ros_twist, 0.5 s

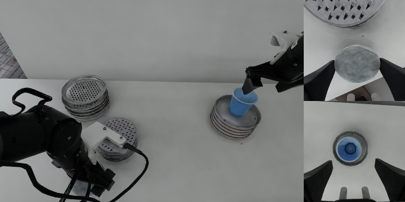R 380 -260 191, 31 3 -95, 9 -100 -1, 92. L 202 189 49, 8 -1 -100, -50 -87 -3, 88. Camera 23 48 496, 70 -3 -71, -1 -100 3

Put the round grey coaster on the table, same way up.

right_twist: {linear: {x: 0.000, y: 0.000, z: 0.000}, angular: {x: 0.00, y: 0.00, z: 0.00}}
right_gripper: {position: 0.092}
left_twist: {linear: {x: -0.001, y: 0.000, z: 0.000}, angular: {x: 0.00, y: 0.02, z: 0.00}}
left_gripper: {position: 0.077}
